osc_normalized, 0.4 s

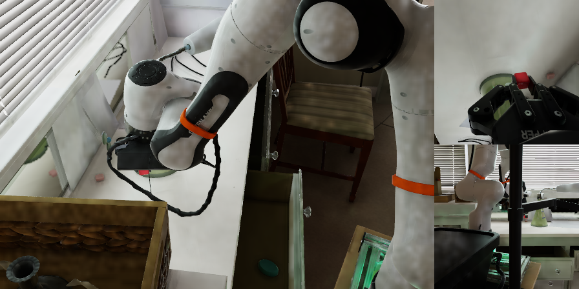R 629 -90 80, 29 -19 -94, 80 59 13, 28. Camera 106 516 766, 36 -70 -62, -89 -46 0

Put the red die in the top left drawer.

[-0.288, -0.103, 0.013, 0.054, 0.086, 0.189, 1.00]
